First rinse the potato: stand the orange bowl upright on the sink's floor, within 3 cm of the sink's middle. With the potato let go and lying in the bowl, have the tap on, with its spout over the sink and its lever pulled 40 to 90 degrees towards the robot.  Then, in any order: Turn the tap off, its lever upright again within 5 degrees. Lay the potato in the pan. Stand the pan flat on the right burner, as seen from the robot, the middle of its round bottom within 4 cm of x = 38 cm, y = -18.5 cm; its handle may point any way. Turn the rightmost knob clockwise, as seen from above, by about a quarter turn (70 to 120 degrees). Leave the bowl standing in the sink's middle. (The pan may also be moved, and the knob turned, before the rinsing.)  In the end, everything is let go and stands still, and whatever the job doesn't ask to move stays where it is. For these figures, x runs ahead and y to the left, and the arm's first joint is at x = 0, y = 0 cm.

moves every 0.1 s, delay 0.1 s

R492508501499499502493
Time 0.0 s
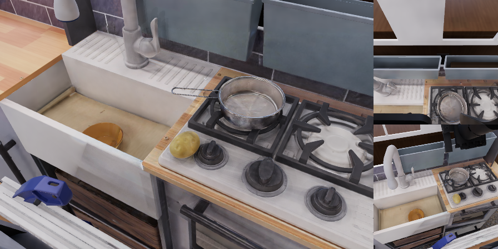C545 R507533342536566566587502451074

R484516502497498504494
R474527502495497506488
R467537501494497508489
R465545499492498510500
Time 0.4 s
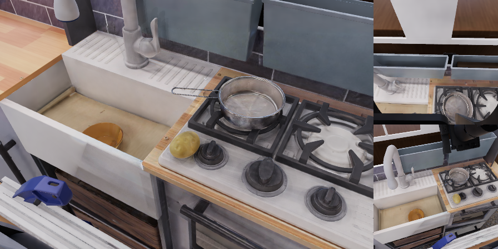C545 R502534344532566568589503455056

R477535497493500508500
R478534497493501507486
R474537498492500507488
R467546497490499509500
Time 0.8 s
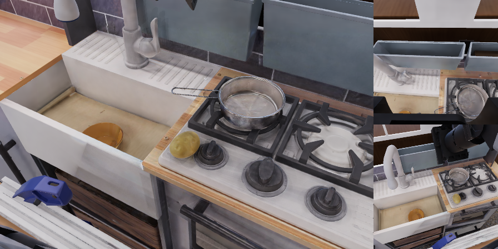C545 R493542345525571566590508458043

R476540496491500508500
R477541496491500508486
R473545497490500508487
R466551497489498509500
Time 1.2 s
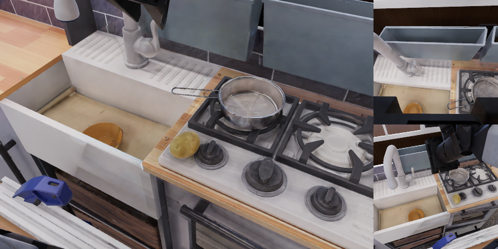C545 R485549346518574564591512461030

R474544495489500508500
R475543494489500508486
R473544495490500508488
R466550494489498509500
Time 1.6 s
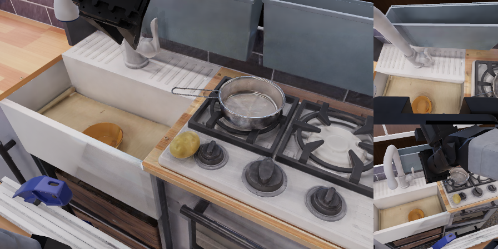C545 R477557348511578561592516463017

R473544491489499508500
R474543491489499508488
R472544493489499509490
R466551493488497510500
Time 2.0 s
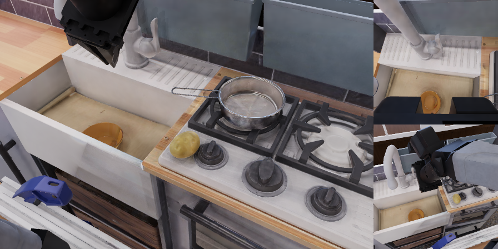C545 R469566349505581558591519464005

R473545489488498509505
R477547489488498509494
R480549492489498509495
R478557491487496510500
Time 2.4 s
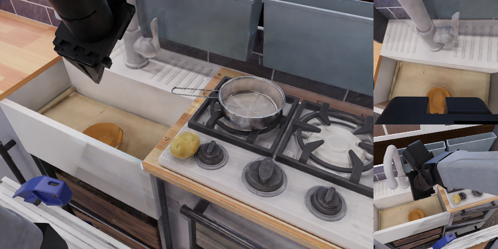C545 R462575352498584554591524466000

R481549485487497509500
R485545485488497508500
R489541488490497508500
R491542488490497507500
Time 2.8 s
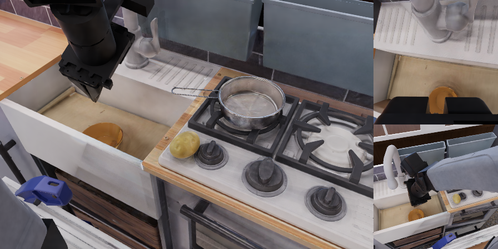C545 R458586353490587549590528468000

R492539485489497507500
R494534485491497506500
R496529486492498505500
R498526486492498504500
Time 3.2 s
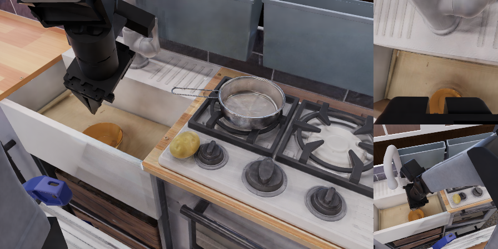C545 R456594354484588545590532469000

R498525485492499503500
R499524487493499503500
R499522488494499503500
R499523488493499503500
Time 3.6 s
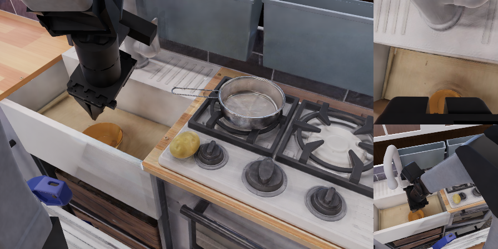C545 R456598354482588543589533469000

R499520487494499502500
R500517488494499502500
R500513489495499502500
R500513488495500501500
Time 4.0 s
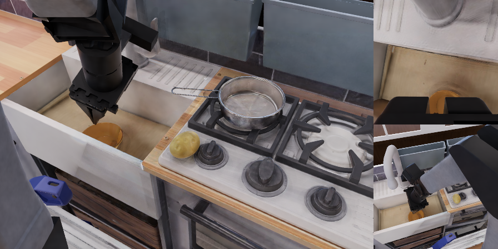C545 R455600354481589542589534469000

R500513489495500501500
R500513489495500501500
R500511489495500501500
R500508491497500501500
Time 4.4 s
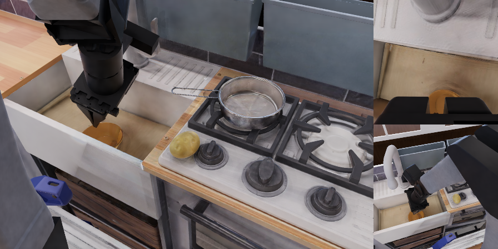C545 R455601353480590540589534469000

R500505493
R500504494
R500502497
hold
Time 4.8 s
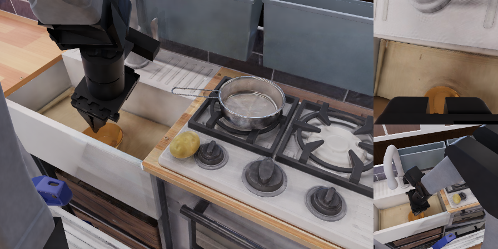C545 R455603351479590538589534468000

hold
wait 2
R501509502
R502518502
R503524503500502499500
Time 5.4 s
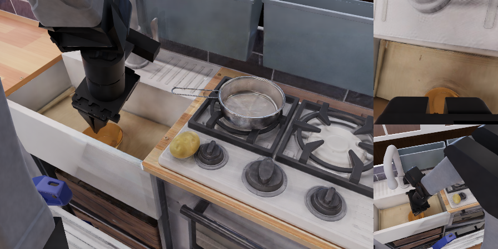C545 R456604352479590539589534469000

R503523504501503499500
R503514513506508499500
R504506520509513498500
R504502514506512498500
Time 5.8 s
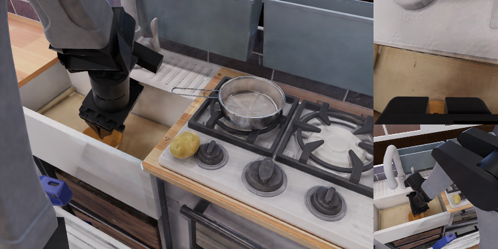C545 R456610356480587546588536469000

R504502512505513498500
R504503511505512498500
R503503512505512498500
R501503509503510498500
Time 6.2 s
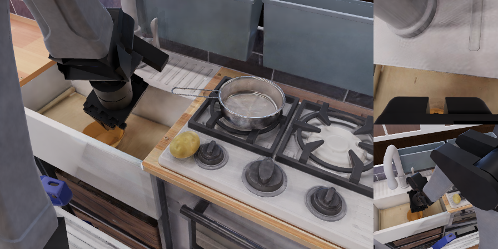C545 R458610361487582557584539462000

R500502508503509498500
R500502508503509498500
R500502508503509498500
R500502508503508498500
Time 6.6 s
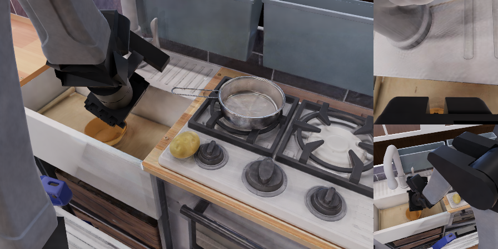C545 R458611364492579561582540459000

R500502506503507498500
R500502504501506499500
R499502501500504499500
R499502500499503499500
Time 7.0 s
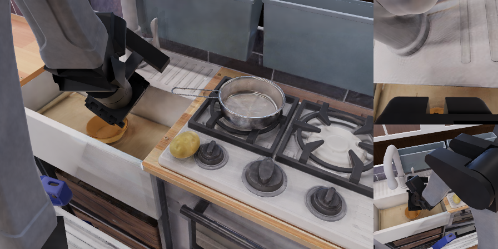C545 R459611366496577564580541456000

R498501500
R498501500
R498501500
hold
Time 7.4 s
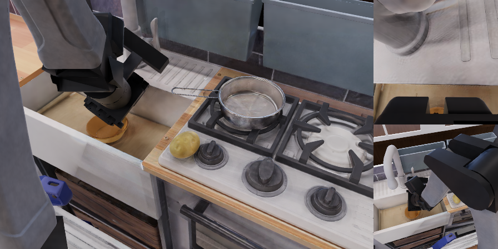C545 R458611366497577564580540455000

hold
hold
hold
R505481505504500500500
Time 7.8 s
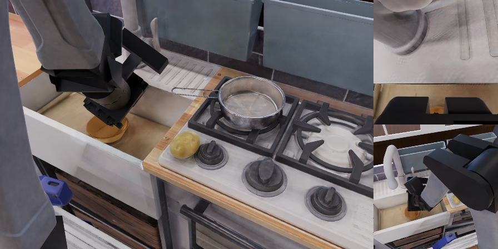C545 R458611366498577563579540454000

R510462509508501500500
R514441507510501500500
R516425504512500499500
R520431492507505498500
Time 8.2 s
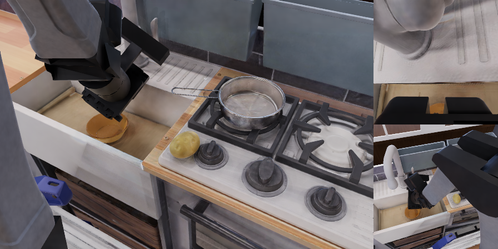C545 R460603365499577564579540453000

R521444480501510497500
R522459472496514496500
R525466471495517495500
R523471480497515495500
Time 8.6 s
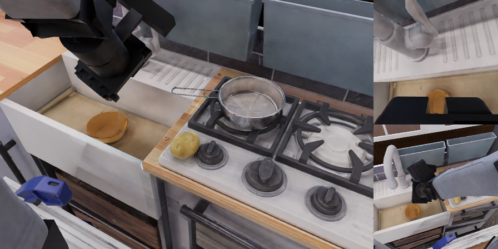C545 R464588356506581559576535445000

R525471482498516495514
R527470481497517495508
R526468487500515495506
R528465491502516494508
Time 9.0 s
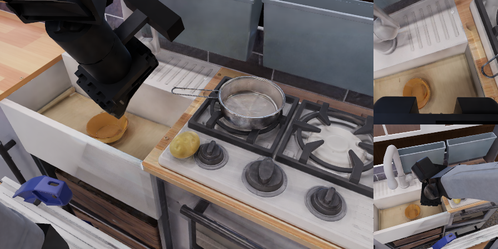C545 R470585343518588545568522430007

R530467487500516494519
R529470487500515494500
R531469488501515494513
R533467487501516493514
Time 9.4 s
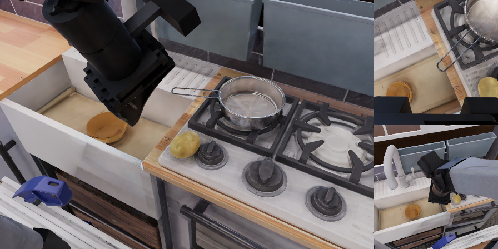C545 R478580334529590531557510418029

R530468490502514493506
R531468490502514493512
R530469488502514493514
R530471488502514493505
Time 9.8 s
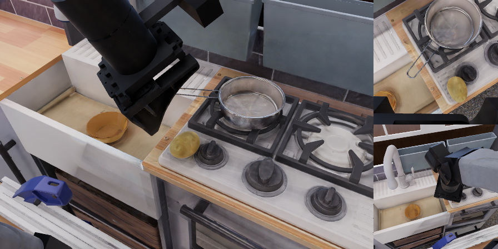C545 R486574326538590519545500411051

R526480493503512494505
R523488497504509495508
R519494498504507496500
R515496498503505496500
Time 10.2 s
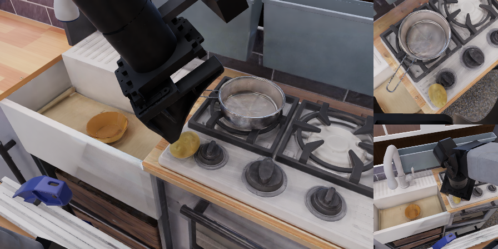C545 R491572323543589514536497407056

R511500500503503497500
R508503500502502498500
R506506499
R505508498
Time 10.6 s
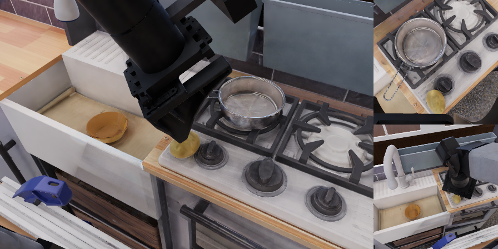C545 R494573323546588514534498406056

R505510498
R505508498
R504504498
R504501498
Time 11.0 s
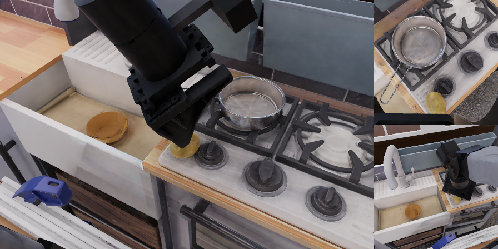C545 R494575323546588514533498406056

R504501498
R504501499
R503501499
R502500499
hold
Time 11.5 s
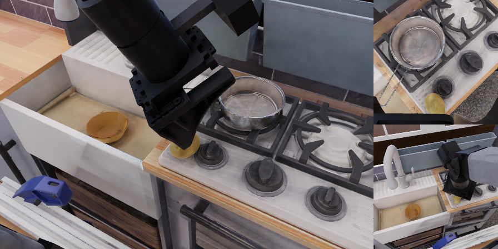C545 R495575323546588514532498405056

hold
hold
hold
hold
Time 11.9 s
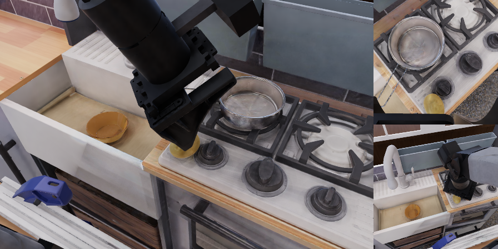C545 R495576323546588514533498405056

R501506501
R502512501
R502515500
R501515499
R499512499
